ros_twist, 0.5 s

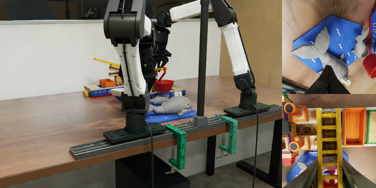R 373 -47 159, 31 -2 -95, -4 -100 1, 32. L 176 108 123, 32 -26 -91, 81 -43 41, 0. Camera -784 651 379, 86 -46 -24, -47 -88 0

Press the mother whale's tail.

right_twist: {linear: {x: 0.010, y: -0.006, z: 0.016}, angular: {x: 0.00, y: 0.20, z: 0.30}}
right_gripper: {position: 0.029}
left_twist: {linear: {x: 0.054, y: 0.088, z: 0.034}, angular: {x: 0.12, y: 0.03, z: 0.26}}
left_gripper: {position: 0.000}
